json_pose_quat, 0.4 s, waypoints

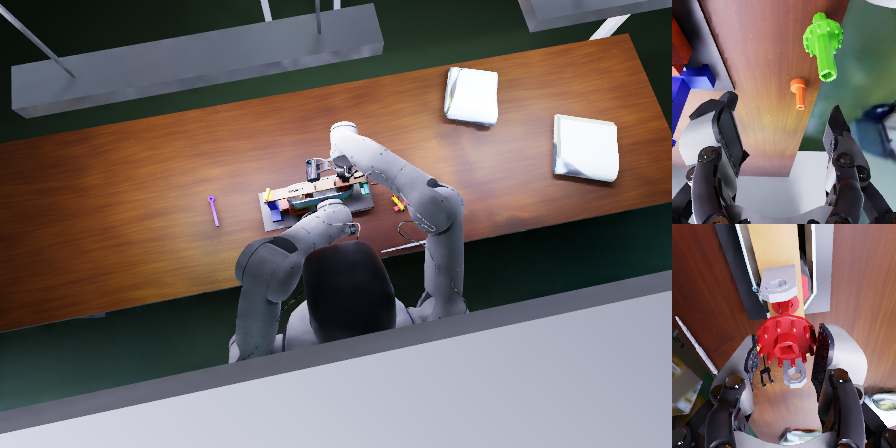R 511 -95 212, 1 -1 -100, 99 -11 1, 44. L 317 51 165, 0 29 -96, -100 -4 -2, 64. Camera 63 16 1425, 23 -4 -97, -20 -98 -1
{"right": {"position": [0.511, -0.095, 0.212], "rotation": [0.005, 0.745, 0.667, 0.002], "gripper": 0.044}, "left": {"position": [0.317, 0.051, 0.165], "rotation": [0.107, -0.715, 0.684, 0.100], "gripper": 0.064}}

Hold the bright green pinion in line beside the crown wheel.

{"right": {"rotation": [0.005, 0.748, 0.664, 0.003], "gripper": 0.029}, "left": {"position": [0.279, 0.024, 0.119], "rotation": [0.162, -0.750, 0.608, 0.205], "gripper": 0.065}}
